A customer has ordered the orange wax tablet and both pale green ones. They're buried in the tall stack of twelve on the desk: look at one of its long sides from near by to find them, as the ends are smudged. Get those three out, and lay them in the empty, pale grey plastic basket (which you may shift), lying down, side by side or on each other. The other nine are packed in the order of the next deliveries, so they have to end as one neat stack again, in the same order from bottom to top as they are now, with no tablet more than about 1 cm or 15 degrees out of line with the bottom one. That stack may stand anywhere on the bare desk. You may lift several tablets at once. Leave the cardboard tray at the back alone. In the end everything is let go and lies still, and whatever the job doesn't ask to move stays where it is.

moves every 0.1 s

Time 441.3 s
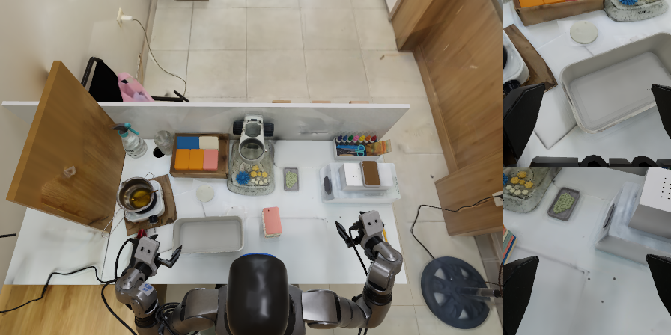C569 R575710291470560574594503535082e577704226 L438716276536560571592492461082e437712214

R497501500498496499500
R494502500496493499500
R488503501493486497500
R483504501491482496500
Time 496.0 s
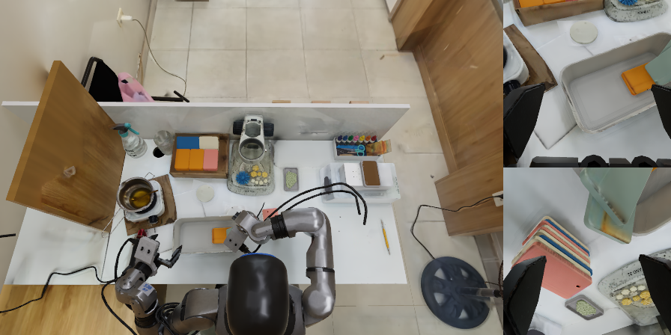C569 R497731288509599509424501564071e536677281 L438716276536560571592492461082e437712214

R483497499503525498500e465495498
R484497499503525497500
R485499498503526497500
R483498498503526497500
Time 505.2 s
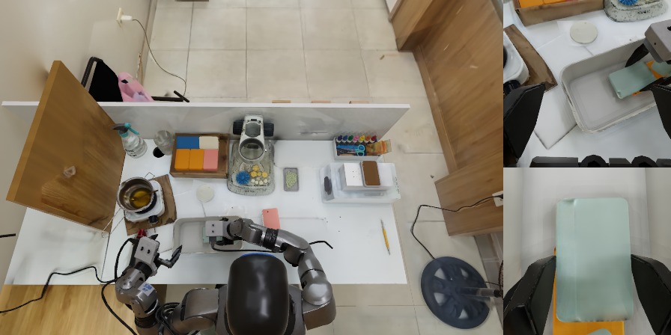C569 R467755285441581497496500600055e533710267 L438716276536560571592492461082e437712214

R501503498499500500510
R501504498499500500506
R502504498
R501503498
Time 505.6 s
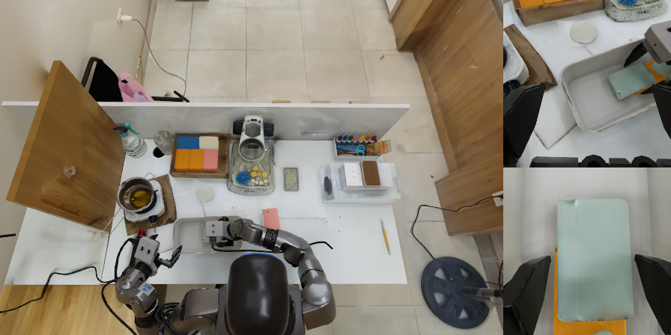C569 R467755285441580497496501600064e533710267 L438716276536560571592492461082e437712214

R501502499
R501494499500500497500
R501486499500500495500
R503473500499499489500
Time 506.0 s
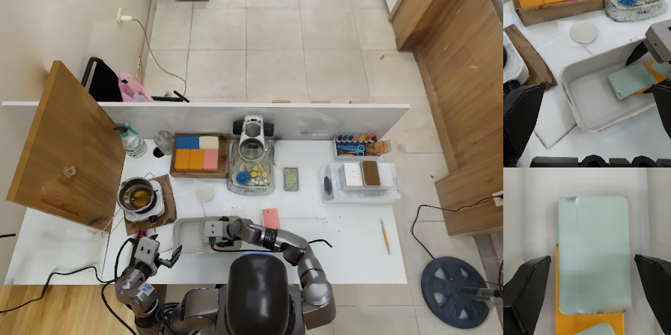C569 R468753285445583498495500600064e531708268 L438716276536560571592492461082e437712214

R504464500498499486500
R511471499495497481500
R518483498493496478500
R521492500493495477500
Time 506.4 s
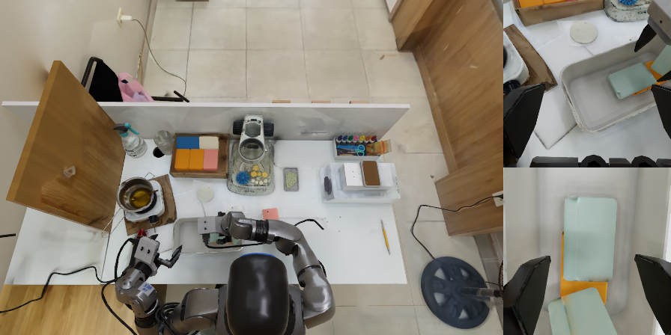C569 R470743285464593493490503599064e525697274 L438716276536560571592492461082e437712214

R523497500493494476500
R523497501493494477500
R524497503494494477500
R523496503495493477504
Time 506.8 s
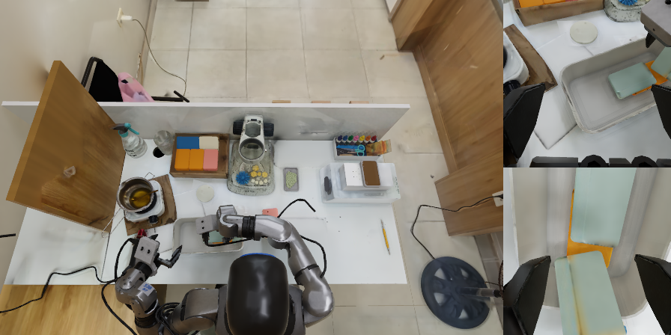C569 R477741285492599485482513597065e517687275 L438716276536560571592492461082e437712214

R521496504496493479500
R517497505498496485500
R515498508499497487500
R513497508500498489500
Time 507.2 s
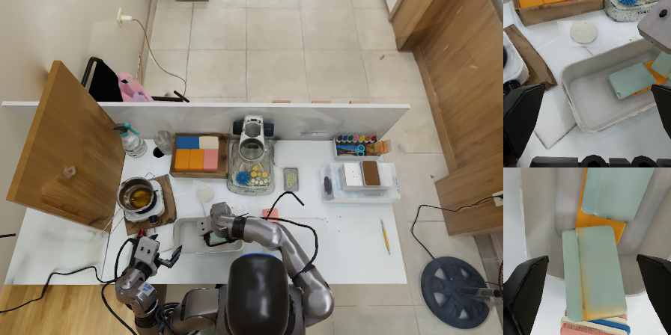C569 R481741285509598481477521595067e512683272 L438716276536560571592492461082e437712214

R512495509501497489500
R512495509502499491500
R510497508502499493500
R511500508502499495500
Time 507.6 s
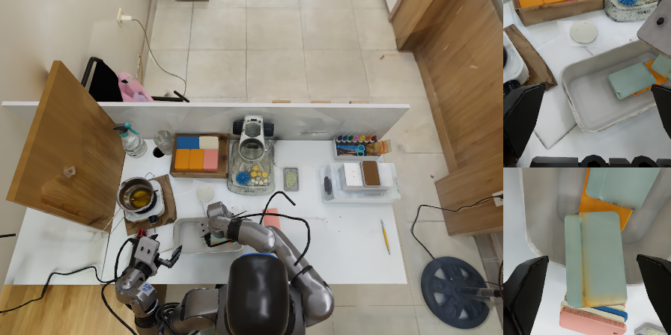C569 R484740285521596481474524594067e508683270 L438716276536560571592492461082e437712214

R510500508502500496500
R507500507502501497500
R505499506
R504499505
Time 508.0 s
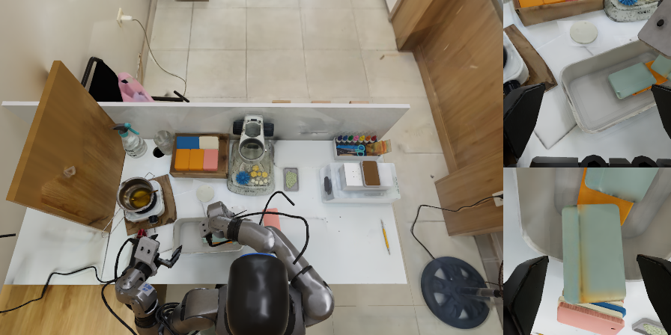C569 R485741286524595482473524593067e508683270 L438716276536560571592492461082e437712214

R504499505
R503499506
R503499505
R502499503
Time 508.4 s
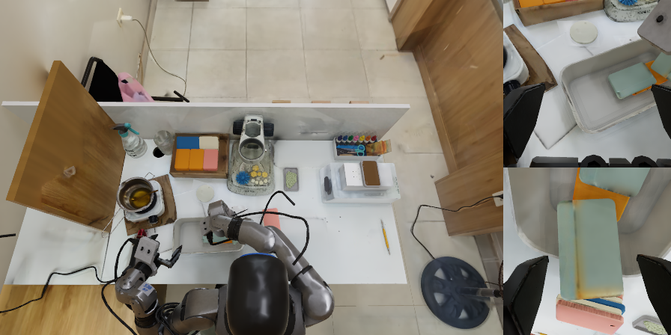C569 R486740287524596483475523594067e509683270 L438716276536560571592492461082e437712214

hold
hold
hold
R501504500499500501500
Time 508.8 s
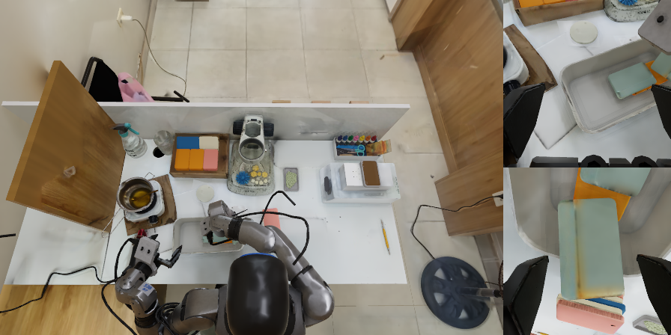C569 R486740287524595483475523594067e509683270 L438716276536560571592492461082e437712214

R502508499498499501500
R503513497496499501500
R504515497496499501500
R503513498
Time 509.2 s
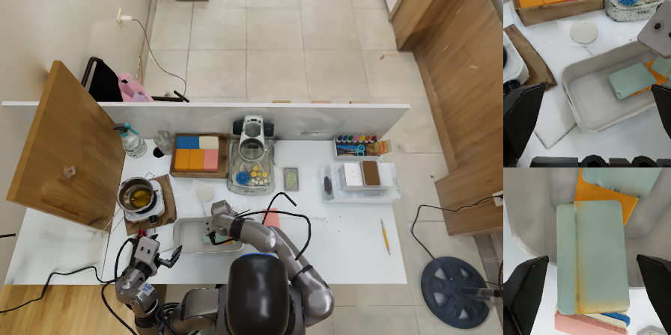C569 R487744286523595479476526593067e510685270 L438716276536560571592492461082e437712214

R502510498
R501505500500499500496
R500503498
hold
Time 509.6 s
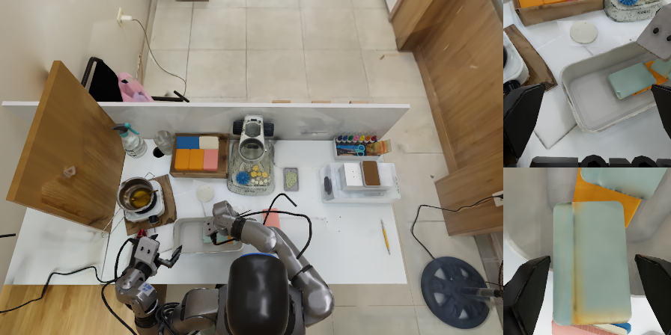C569 R488746286523595479475527593064e510687270 L438716276536560571592492461082e437712214

R499501498
hold
hold
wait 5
R500500500500500500479
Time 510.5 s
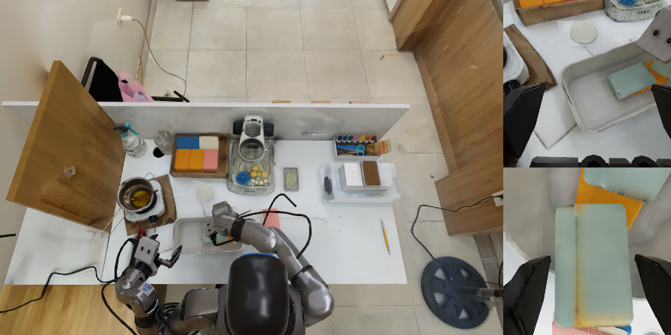C569 R488746286523595478474527593064e510687270 L438716276536560571592492461082e437712214

R500500500500500500479
R500500500500500500488
R500500500500500500490
R500500500500500500490
R500500500500500500490
R499495500
R498490500500500501490
R493487500500503506490
